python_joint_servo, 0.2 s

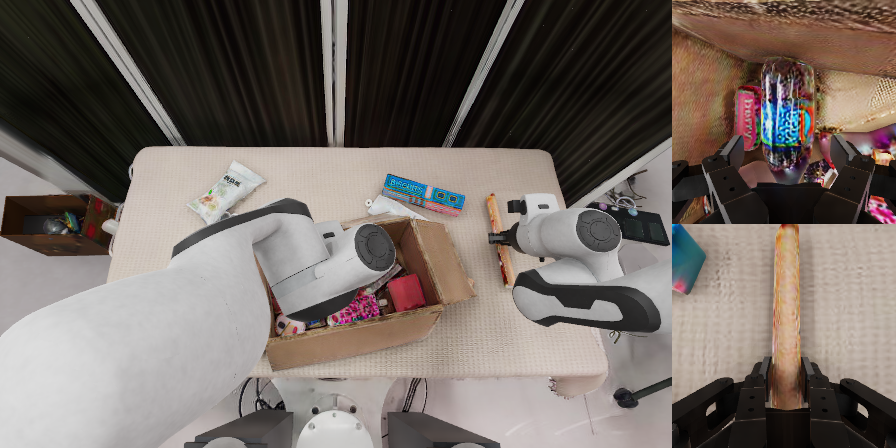R joints 135 -28 -160 -138 -50 181 -27, 520 -384 24, 32 2 -95, 5 -100 0, 24. L joints 18 5 -48 -147 36 137 -125, 378 91 96, 7 35 -93, 37 -88 -31, 72. Camera 190 28 862, 40 1 -92, 2 -100 0
right.servo_j([2.350, -0.497, -2.794, -2.401, -0.870, 3.154, -0.468])
right.gripper.move(0.024)
left.servo_j([0.320, 0.090, -0.837, -2.569, 0.632, 2.398, -2.188])
left.gripper.move(0.072)

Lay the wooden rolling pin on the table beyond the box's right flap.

right.gripper.move(0.052)
left.servo_j([0.319, 0.124, -0.824, -2.567, 0.685, 2.406, -2.226])
